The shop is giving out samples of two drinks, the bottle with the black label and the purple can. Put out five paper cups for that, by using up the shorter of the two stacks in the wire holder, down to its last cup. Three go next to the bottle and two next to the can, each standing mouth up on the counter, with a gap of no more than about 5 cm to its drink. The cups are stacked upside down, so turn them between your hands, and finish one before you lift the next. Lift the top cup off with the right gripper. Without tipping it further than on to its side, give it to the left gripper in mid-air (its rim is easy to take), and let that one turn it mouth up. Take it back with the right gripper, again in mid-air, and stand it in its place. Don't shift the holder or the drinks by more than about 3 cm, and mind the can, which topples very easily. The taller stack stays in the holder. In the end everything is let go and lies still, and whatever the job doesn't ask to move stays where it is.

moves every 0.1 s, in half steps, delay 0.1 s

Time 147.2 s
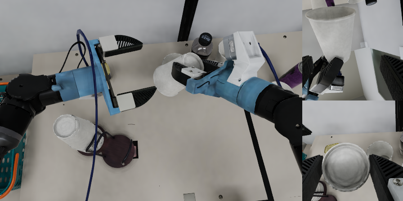C571 R514608314445554564583541537064 L495606309590525536467485593094

R507492501 L534520491499510501500
R508492500 L528518494499510501500
R506492500 L525516494500508500500
R506494500 L522516494500508500500
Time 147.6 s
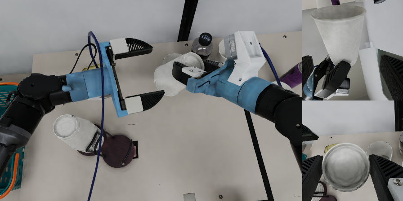C571 R515608314445554564583542537064 L500608308591525532471485595094

R506494500 L524518492500508500500
R506494500 L522518494499508501500
R506494500 L518516495499506501500
R506494500 L511512497
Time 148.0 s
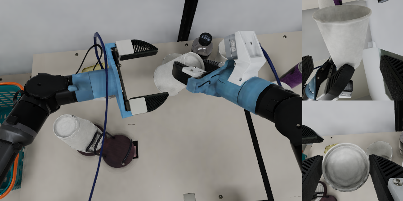C571 R515608314445554564583542537064 L503608307592525530473485595094

R506494500 L508512497
R506494500 L507512498
R503494500 L507512498
R501496501 L507512498
